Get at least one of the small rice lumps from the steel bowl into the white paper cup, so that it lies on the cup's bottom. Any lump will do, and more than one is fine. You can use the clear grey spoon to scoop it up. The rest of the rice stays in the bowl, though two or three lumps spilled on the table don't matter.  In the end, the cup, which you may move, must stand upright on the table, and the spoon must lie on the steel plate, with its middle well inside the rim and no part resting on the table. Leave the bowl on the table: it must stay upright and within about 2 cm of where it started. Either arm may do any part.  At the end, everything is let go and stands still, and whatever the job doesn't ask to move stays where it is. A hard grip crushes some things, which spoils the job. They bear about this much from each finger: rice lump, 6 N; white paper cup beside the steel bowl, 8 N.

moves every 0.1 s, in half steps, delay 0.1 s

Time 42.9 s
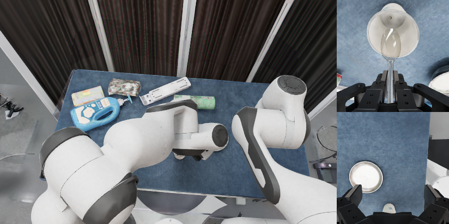C563 R573719338499600499492499400085e565633221 L508759355467590529432499426007e457628279

L484466517466498461493
L516486526466496459493
L547504537466492459493
L588522547468486461493
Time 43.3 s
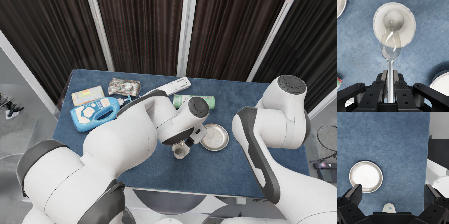C563 R573719338499600499492499400085e565633221 L507754358487598513434501425007e453627276

L619534560467484463493
L647552562471480467493
L661566562473480471493
L666584548478478478493
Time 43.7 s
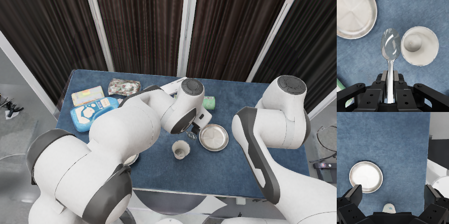C563 R573719338499600499492499400085e565633221 L519754364501600503440503420007e456629283

L665594534482478482493
L653600523485478487493
L639600515487478489493
L611600515489480491493
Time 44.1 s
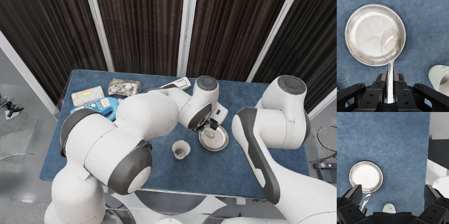C563 R573719338499600499492499400085e565633221 L541766367509600497448502415007e467638299

L585598516491484493493
L555592517492488495493
L532586519494492497493
L520574518496494498493
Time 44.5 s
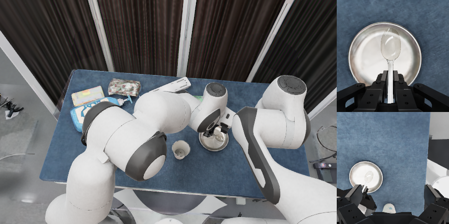C563 R573719338499600499492499400085e565633221 L550778367511599495452501412007e473645307

L517562516496494498493
L517548514
L517540512
L517532512
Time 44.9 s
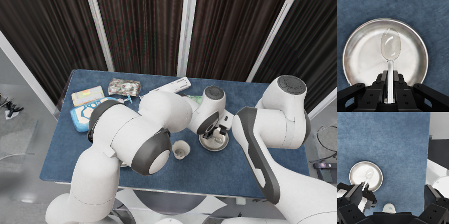C563 R573719338499600499492499400085e565633221 L550783368511599494453500412007e475648310

L517528512
L515526511
L515526511
L515524511
L515524511
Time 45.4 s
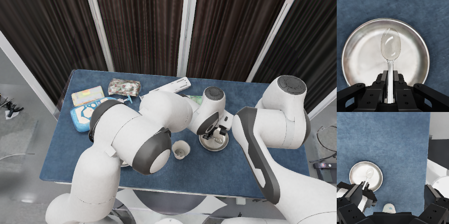C563 R573719338499600499492499400085e565633221 L550784368512599494453500412007e475649311

L513524511
L511518509
L508510505
hold
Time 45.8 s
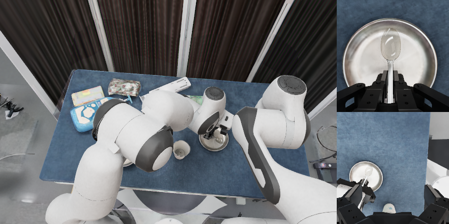C563 R573719338499600499492499400085e565633221 L552787369512599493454500411007e477651313

L500494500
L496494498
L494496497
L494496497
L494496497
L494496497
L494496497
L494496495
L494496495
L494496495
L494496495
L494496495
L494496495
L496496498
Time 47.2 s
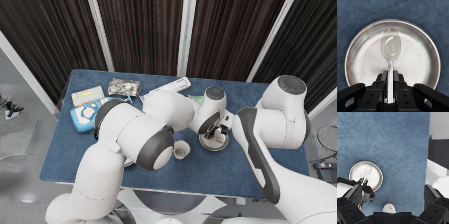C563 R573719338499600499492499400085e565633221 L552788370512599493454500411007e477652313

L498496498
hold
hold
hold
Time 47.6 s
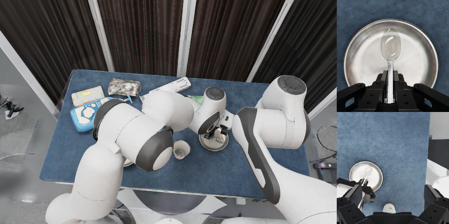C563 R573719338499600499492499400085e565633221 L552787369512599494454500411007e477652313

hold
hold
L500502500500500500515
L500502500500500500515
L500502500500500500515
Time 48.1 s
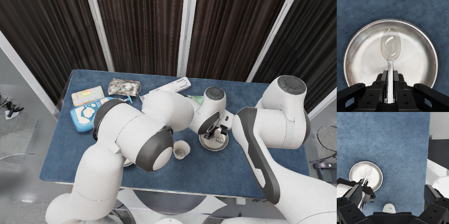C563 R573719338499600499492499400085e565633221 L552787369512599494454500411016e477651313

L500502502500500500505
hold
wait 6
L502496500500500500508
L502490500500500500508
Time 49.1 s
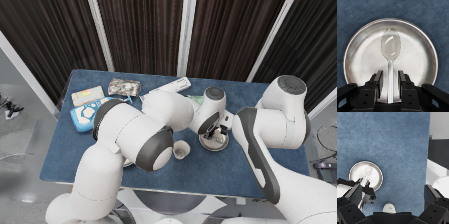C563 R573719338499600499492499400085e565633221 L552787369512599494454500411021e477651313

L502470500500500500515
L502452500500500500508
L498418498500500502522
L494390495500500502515
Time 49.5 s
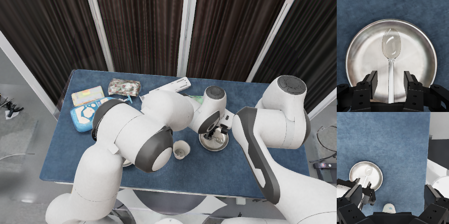C563 R573719338499600499492499400085e565633221 L552783370511599494454500411037e475649311

L479372486502500504531
L464364478503500506518
L443368464503500506528
L426374457503500508516
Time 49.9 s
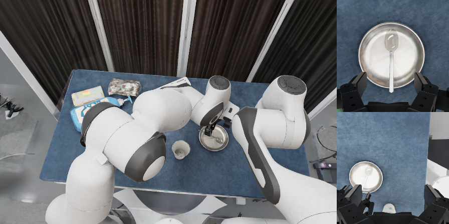C563 R573719338499600499492499400085e565633221 L549767370509600495454500411066e471642304

L410386449504498504515
L403394444
L403412442500500498505
L409426439496502496500
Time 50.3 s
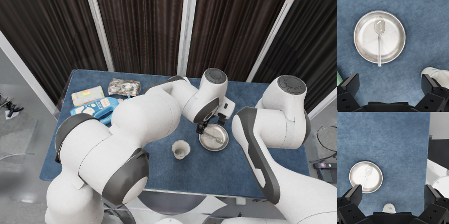C563 R573719338499600499492499400085e565633221 L537750366504600498455500411083e462633291

L425446445495504493500
L441460450495504491500
L459476462495504491500
L475484469497502490500
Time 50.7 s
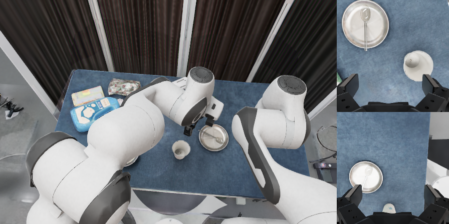C563 R573719338499600499492499400085e565633221 L525742360504600498455500411085e455628279

L490490477497502492500
L500492484497504492500
L505494488497504492500
L509494491497504492500
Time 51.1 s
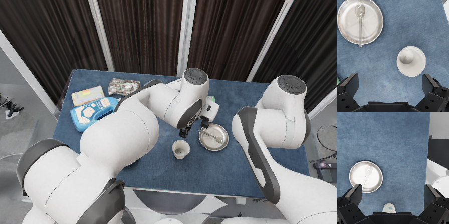C563 R573719338499600499492499400085e565633221 L522741358504600497455499411085e453627275

L509494491497504492500
L509494491497504492500
L507494493497502492500
L503494494
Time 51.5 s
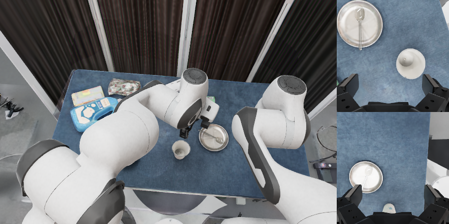C563 R573719338499600499492499400085e565633221 L522741357506600496454499411085e453627275

L500496498
hold
hold
hold
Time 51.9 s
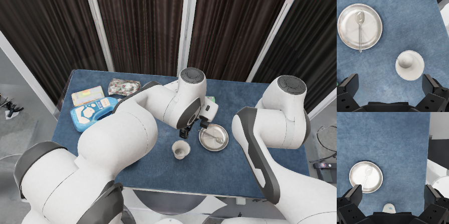C563 R573719338499600499492499400085e565633221 L522740356508600495454500411085e452626274

hold
hold
hold
hold
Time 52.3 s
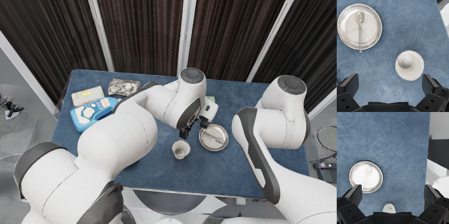C563 R573719338499600499492499400085e565633221 L522740356508600495454500411085e452626274

hold
hold
hold
hold
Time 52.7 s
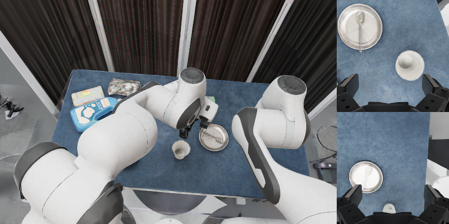C563 R573719338499600499492499400085e565633221 L522740357508600496454500411085e452626274

hold
hold
hold
hold
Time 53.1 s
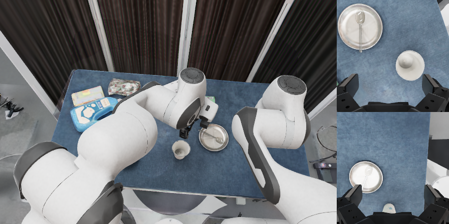C563 R573719338499600499492499400085e565633221 L522740357508600496454500411085e452626274

done
